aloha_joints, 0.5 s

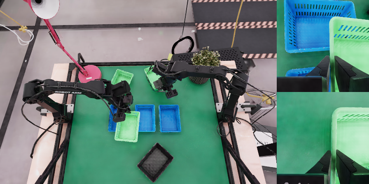R joints -25 106 77 -49 2 -48, 173 -112 70, 12 19 -98, 91 38 18, 5. L joints 9 92 63 -34 17 7, 4 79 123, -23 -50 -84, -97 9 21, 5. Camera -265 2 1005, 40 3 -92, 0 -100 -3
[0.160, 1.597, 1.098, -0.587, 0.303, 0.124, 0.06, -0.437, 1.851, 1.349, -0.848, 0.032, -0.845, 0.06]

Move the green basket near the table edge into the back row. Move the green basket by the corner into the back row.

[0.243, 1.661, 1.170, -0.618, 0.335, 0.190, 0.00, -0.411, 1.826, 1.317, -0.848, 0.053, -0.774, 0.00]
